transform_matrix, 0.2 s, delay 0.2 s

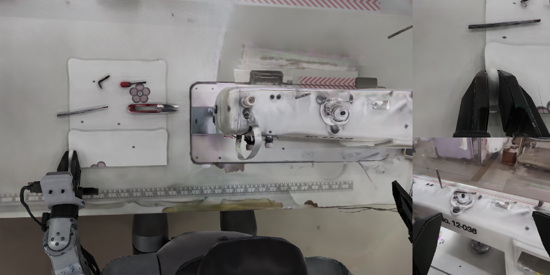R 170 -272 308, 87 40 -28, 41 -91 -3, 82. L 163 280 18, 89 5 -45, 5 -100 0, 9. Camera 207 118 752, 1 -15 -99, 5 -99 15
right matrix: 0.268 0.415 0.870 0.170 0.093 -0.910 0.405 -0.272 0.959 -0.028 -0.282 0.308; gripper: 0.082
left matrix: 0.454 0.053 0.889 0.163 0.028 -0.999 0.045 0.280 0.891 0.004 -0.455 0.018; gripper: 0.009

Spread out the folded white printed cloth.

right matrix: 0.268 0.415 0.870 0.170 0.093 -0.910 0.405 -0.272 0.959 -0.027 -0.282 0.308
left matrix: 0.459 0.050 0.887 0.160 0.027 -0.999 0.043 0.270 0.888 0.004 -0.459 0.013; gripper: 0.024
